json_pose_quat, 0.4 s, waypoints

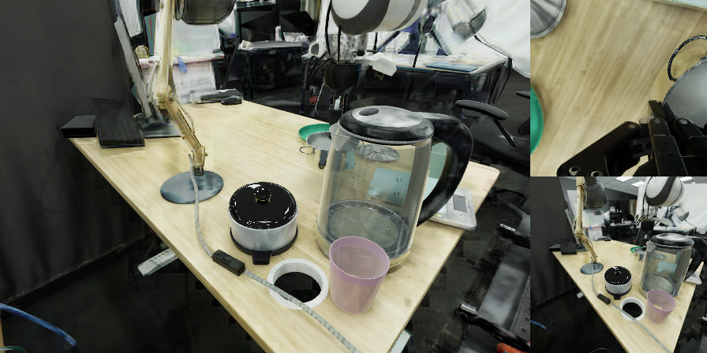R 561 -14 108, -1 0 -100, -50 87 0, 5. Camera 204 530 349, 65 -58 -49, -67 -74 -2
{"arm": {"position": [0.561, -0.014, 0.108], "rotation": [0.004, 0.258, -0.966, -0.001], "gripper": 0.005}}

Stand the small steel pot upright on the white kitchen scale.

{"arm": {"position": [0.444, -0.072, 0.107], "rotation": [0.002, 0.260, -0.966, 0.000], "gripper": 0.000}}
